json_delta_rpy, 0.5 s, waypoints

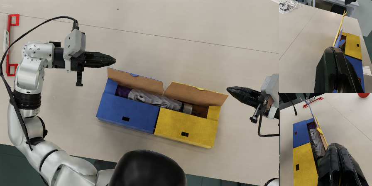R 304 -123 199, 15 93 -35, 96 -22 -19, 0. L 281 167 198, 32 -93 -18, -92 -35 19, 0. Camera 77 26 922, 21 7 -98, 33 -95 0

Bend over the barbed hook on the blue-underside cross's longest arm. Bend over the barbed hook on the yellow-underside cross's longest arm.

{"right": {"position": {"x": -10.0, "y": 28.3, "z": -1.5}, "rotation": {"roll": -0.8, "pitch": -7.7, "yaw": 12.4}}, "left": {"position": {"x": -9.4, "y": -23.5, "z": -3.3}, "rotation": {"roll": 8.4, "pitch": -4.9, "yaw": -12.3}}}
